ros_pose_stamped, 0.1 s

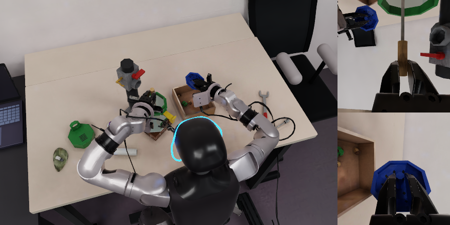R 414 -145 145, 83 42 -36, 37 7 93, 11. L 323 51 269, 79 -48 -38, 52 86 0, 13. Camera -237 159 1067, 50 -15 -85, -29 -96 0
right_pose: {position: {x: 0.4141, y: -0.1454, z: 0.1446}, orientation: {x: 0.468, y: 0.680, z: 0.497, w: 0.268}}
right_gripper: {position: 0.0109}
left_pose: {position: {x: 0.3229, y: 0.0509, z: 0.2691}, orientation: {x: 0.222, y: 0.802, z: -0.151, w: 0.534}}
left_gripper: {position: 0.0131}

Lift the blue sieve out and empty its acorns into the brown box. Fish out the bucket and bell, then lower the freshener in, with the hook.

right_pose: {position: {x: 0.4161, y: -0.1490, z: 0.1466}, orientation: {x: 0.470, y: 0.676, z: 0.499, w: 0.273}}
right_gripper: {position: 0.0000}
left_pose: {position: {x: 0.3244, y: 0.0517, z: 0.2710}, orientation: {x: 0.219, y: 0.801, z: -0.150, w: 0.537}}
left_gripper: {position: 0.0000}
